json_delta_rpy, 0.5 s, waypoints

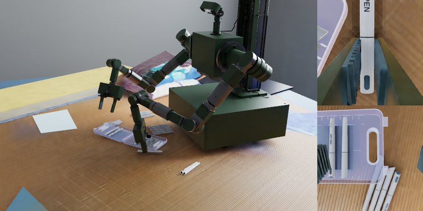R 569 -277 137, 34 26 -91, 62 -79 1, 86. L 447 98 22, -19 9 -98, 40 92 1, 12. Camera 943 1680 876, -32 -88 -34, -94 34 0

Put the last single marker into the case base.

{"right": {"position": {"x": 0.0, "y": 0.1, "z": 0.0}}, "left": {"position": {"x": 5.7, "y": -52.5, "z": 68.7}, "rotation": {"roll": -0.1, "pitch": -0.1, "yaw": 0.3}, "grip": 0.00}}
